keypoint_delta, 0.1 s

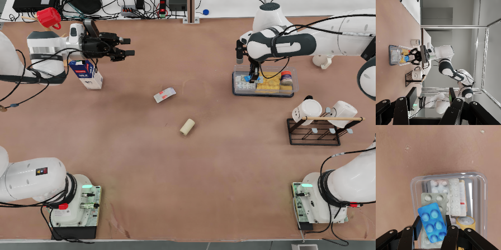R 294 939 604, 4 98 -18, 10 18 98, 45. L -232 696 587, 100 0 2, 0 -100 0, 61. Camera 1038, -2 93 36, 100 2 0

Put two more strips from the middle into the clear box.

R496520506501506536491493457 L500500500500504500500495500
